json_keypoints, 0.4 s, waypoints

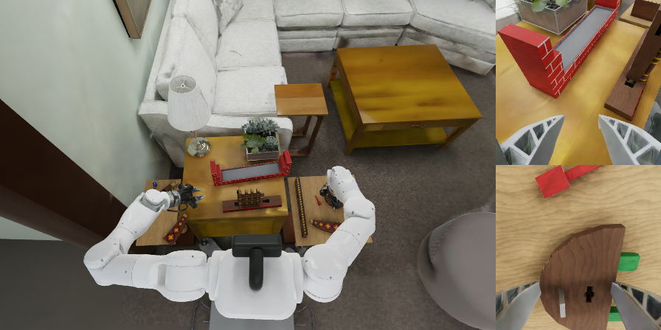R 441 -472 25, -2 -22 -98, 99 -12 1, 68. L 439 265 152, 45 -58 -68, -79 -61 0, 34. Camera -98 8 1389, 50 1 -87, 0 -100 -1
{"right": {"points": [443.7, -445.2, 142.1, 397.9, -466.4, 24.7, 485.0, -477.2, 25.5]}, "left": {"points": [385.1, 334.5, 233.6, 417.5, 248.3, 152.0, 460.3, 281.6, 151.8]}}

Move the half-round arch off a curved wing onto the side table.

{"right": {"points": [444.1, -445.5, 135.6, 417.8, -470.3, 18.8, 463.9, -476.0, 18.9]}, "left": {"points": [385.3, 334.6, 233.8, 417.5, 248.2, 152.2, 460.8, 281.9, 152.0]}}
